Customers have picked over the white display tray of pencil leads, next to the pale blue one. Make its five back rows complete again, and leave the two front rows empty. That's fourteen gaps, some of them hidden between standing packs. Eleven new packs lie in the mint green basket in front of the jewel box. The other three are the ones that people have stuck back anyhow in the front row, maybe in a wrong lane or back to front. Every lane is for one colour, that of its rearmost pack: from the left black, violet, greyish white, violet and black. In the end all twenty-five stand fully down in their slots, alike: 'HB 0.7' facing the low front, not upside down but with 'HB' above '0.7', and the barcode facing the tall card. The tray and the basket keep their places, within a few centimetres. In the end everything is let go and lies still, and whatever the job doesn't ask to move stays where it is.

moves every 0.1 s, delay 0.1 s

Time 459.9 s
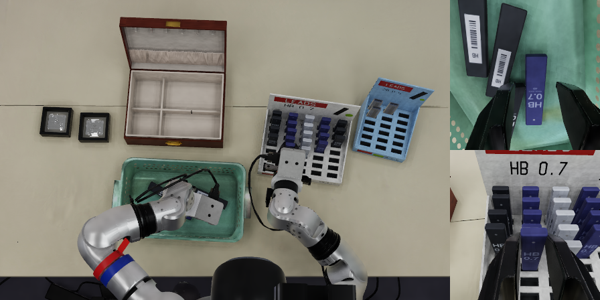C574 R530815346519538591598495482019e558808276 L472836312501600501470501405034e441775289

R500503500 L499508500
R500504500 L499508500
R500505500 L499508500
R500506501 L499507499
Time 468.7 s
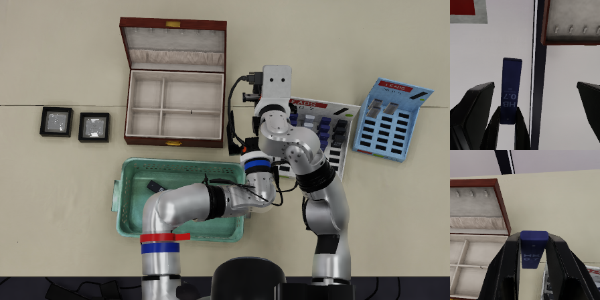C574 R515772367496551586600506501019e546769298 L505789352486518597402508484069e471767300

R514491484505481512490 L463528475477475474500
R509487479506477515490 L464529472476475475500
R517494474510484512490 L465531467473475475500
R523502470514493508490 L469529464472476475500
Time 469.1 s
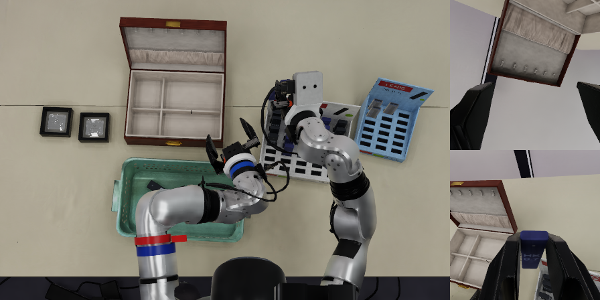C574 R524772361474544586596519519019e558776293 L492796344469550581417527452069e467762299

R525510470515503501490e524548477 L476524462472478474500
R526510473514511497490e513545477 L481521463473480473500
R528516478508516492490 L485520465473482472500
R532523481502519489490 L489518467474484471500
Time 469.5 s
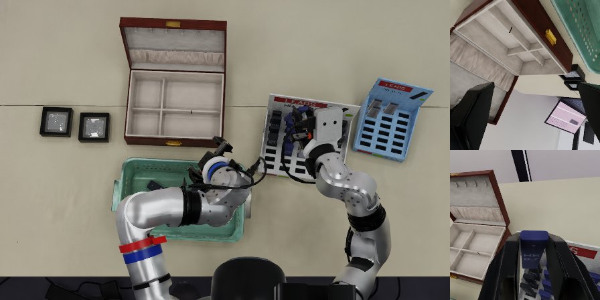C574 R534781351484535592598513512019e566790285 L482802333471581551444529422069e457761297

R526526484498517490490 L493515471475487469500e466507485
R523528485495515491490 L496513474476489468500e466507482
R519526487495513493490 L498513474476490467500
R516525488494511493490 L500512476477491467500
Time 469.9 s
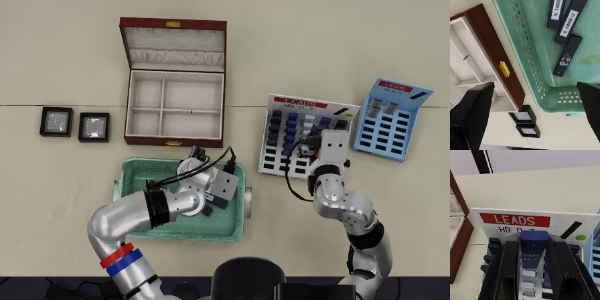C574 R543791346507539592600501492019e568797280 L476808325497598520470518406069e445765291

R512521491495509494490 L501507481481492469500
R511518493496507495490 L502505484484493472500
R506512495497504497490 L503503487488495478500e487503485
R504506498499502499490 L503501490490496482500e491500488
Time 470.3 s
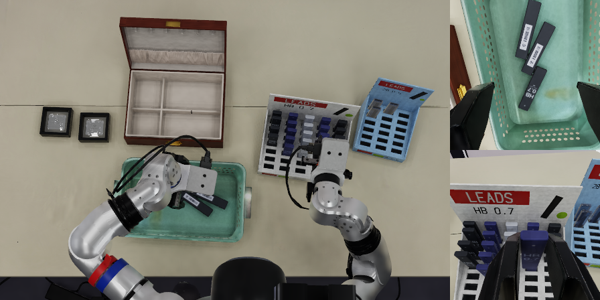C574 R547797343517543589598495483019e568799277 L474811320527596501485506401069e437769285

R501503499 L504502492493499489500
R500503500 L504503494496500494500
R501502500 L503501496498501497500
R501502500 L502502496
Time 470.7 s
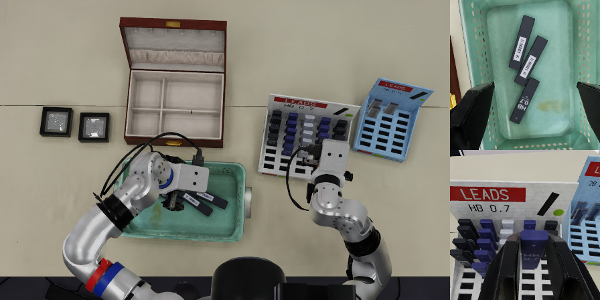C574 R547797343518543589598495483019e568800277 L474812319535594498487502401069e435769283

R500502500 L502502496
L501502496
L501500497
hold
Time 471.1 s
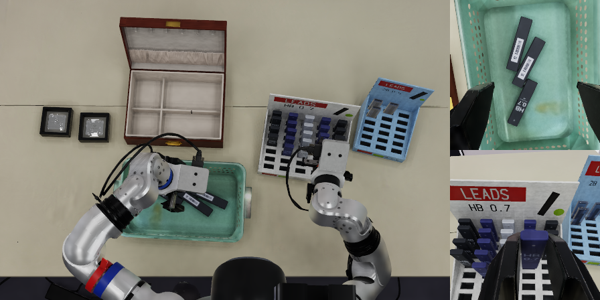C574 R547797343518543589598495483019e568800277 L474812318536593496487501401069e435769283

hold
hold
hold
R501512500 L505508502501503506464
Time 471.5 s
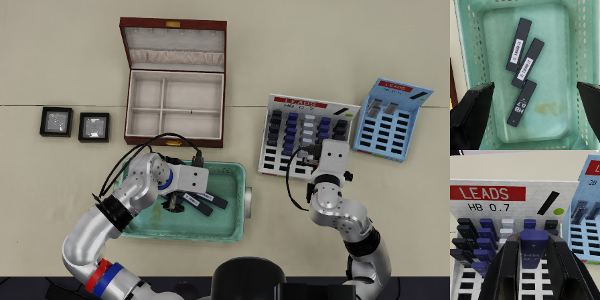C574 R547798343518543588598495483019e568801276 L474812318536593496487501401069e436769284

R501523501500501499490 L509515504502507511464
R501531502 L512525507503511519478
R499532504 L513530509504513523500
R500528503 L513531509505513524500
